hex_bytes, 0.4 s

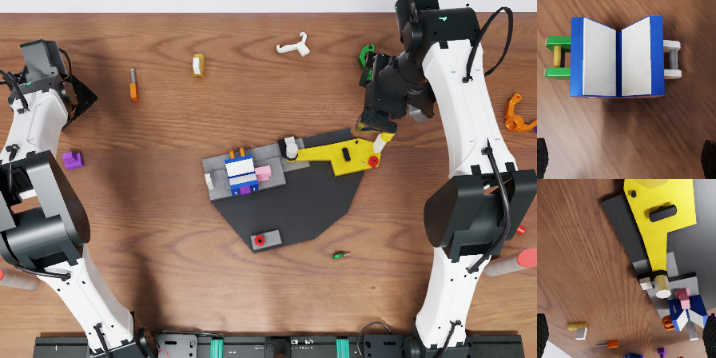R 177 737 395, -34 94 5, -16 -1 -99, 94. L -434 844 430, -41 86 30, 61 2 79, 92. Camera 908, 0 95 32, 100 0 0

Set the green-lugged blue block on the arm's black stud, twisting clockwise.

7FC7F97FE8047FC7F40008117EA8228067FA7F7055
